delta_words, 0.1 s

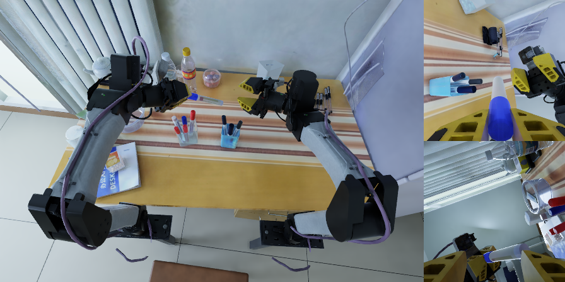R 100 539 458, -87 18 47, 2 94 -33, 43. L -68 511 424, 80 44 41, 52 -85 -11, 16. Camera 826, 1 88 47, 100 -1 0

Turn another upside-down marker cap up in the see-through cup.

R left 1 down 1 away 1 cw 1 open 1 L left 6 down 19 near 8 tipnear 1 cw 2 tipleft 22 close 4
